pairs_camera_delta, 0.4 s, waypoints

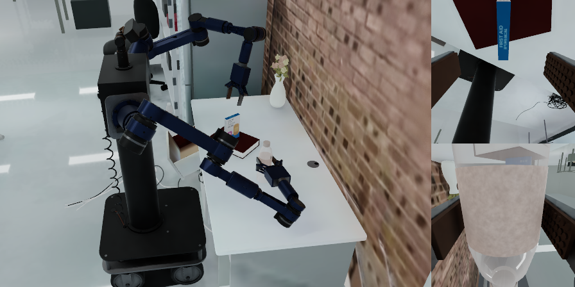R 216 67 1760, -27 -49 83, -96 14 -23, 57. L 85 -200 1921, -21 88 42, 61 45 -65, 73. Camera 1169, 0 -83 -56

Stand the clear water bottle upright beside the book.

R: position x=+1 y=+5 z=+1 rotation rx=+0.0 ry=+0.5 rz=+0.2 grip=-10 | L: position x=+0 y=+0 z=+0 grip=+2
